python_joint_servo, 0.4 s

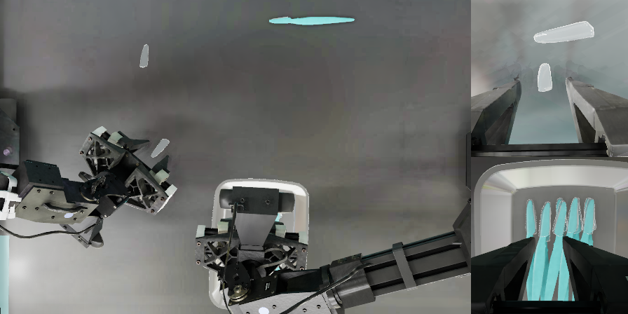R joints 21 30 -12 -20 82 118, -100 -17 94, 37 -2 -93, -5 -100 0, 18. L joints -14 5 47 42 34 80, 4 147 21, 31 -27 -91, 63 78 -1, 36. Camera -12 -9 870, 1 2 -100, 1 -100 -2
right.servo_j([0.362, 0.532, -0.214, -0.349, 1.424, 2.068])
right.gripper.move(0.018)
left.servo_j([-0.248, 0.087, 0.819, 0.730, 0.590, 1.404])
left.gripper.move(0.036)

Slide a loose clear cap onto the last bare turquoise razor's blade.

right.servo_j([0.235, 0.302, 0.115, -0.403, 1.138, 1.737])
right.gripper.move(0.023)
left.servo_j([-0.246, 0.109, 0.830, 0.755, 0.568, 1.383])
left.gripper.move(0.029)
